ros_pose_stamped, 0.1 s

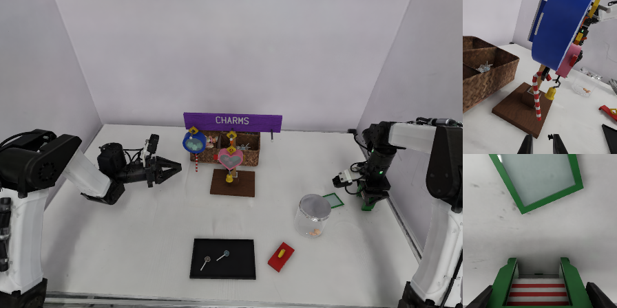R 383 -443 47, 0 -8 -100, 100 -6 0, 74. L 411 154 117, 27 -96 -4, -90 -27 34, 16. Camera -163 -11 691, 75 0 -67, 2 -100 2
right_pose: {position: {x: 0.3826, y: -0.4427, z: 0.0474}, orientation: {x: 0.727, y: 0.685, z: -0.029, w: 0.028}}
right_gripper: {position: 0.0740}
left_pose: {position: {x: 0.4111, y: 0.1542, z: 0.1172}, orientation: {x: 0.642, y: -0.332, z: 0.470, w: 0.507}}
left_gripper: {position: 0.0161}

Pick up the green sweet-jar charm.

right_pose: {position: {x: 0.3845, y: -0.4427, z: 0.0855}, orientation: {x: 0.727, y: 0.685, z: -0.028, w: 0.029}}
right_gripper: {position: 0.0683}
left_pose: {position: {x: 0.4111, y: 0.1542, z: 0.1174}, orientation: {x: 0.641, y: -0.332, z: 0.471, w: 0.507}}
